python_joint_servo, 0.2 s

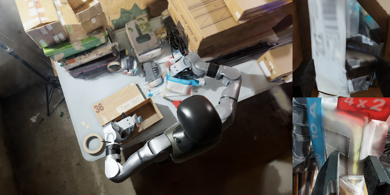R joints -71 -58 67 -1 -12 37 62, 357 -174 102, 38 -5 -92, 90 22 36, 23. L joints 18 80 2 -20 -4 16 -63, 153 252 37, 2 -24 -97, -99 -13 1, 62. Camera 4 187 1072, 25 -10 -96, -39 -92 0
right.servo_j([-1.247, -1.009, 1.170, -0.021, -0.205, 0.647, 1.076])
right.gripper.move(0.023)
left.servo_j([0.307, 1.389, 0.026, -0.348, -0.068, 0.280, -1.107])
left.gripper.move(0.062)

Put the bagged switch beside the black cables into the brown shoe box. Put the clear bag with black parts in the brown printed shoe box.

right.gripper.move(0.000)
left.servo_j([0.307, 1.389, 0.028, -0.348, -0.068, 0.281, -1.107])
left.gripper.move(0.075)
